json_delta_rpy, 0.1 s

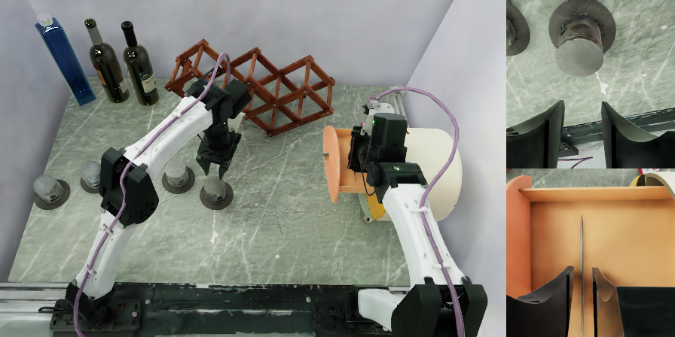R 345 -305 206, 78 -2 -62, -3 -100 0, 14. L 333 42 134, 4 -3 -100, -31 -95 2, 34. Camera -150 -23 944, 52 -3 -85, 0 -100 4

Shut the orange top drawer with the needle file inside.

{"right": {"position": {"x": 0.8, "y": -0.2, "z": 22.0}, "rotation": {"roll": 0.2, "pitch": 0.0, "yaw": 0.1}, "grip": 0.14}, "left": {"position": {"x": -4.3, "y": -13.0, "z": 4.6}, "rotation": {"roll": -3.2, "pitch": -3.7, "yaw": -2.0}, "grip": 0.00}}
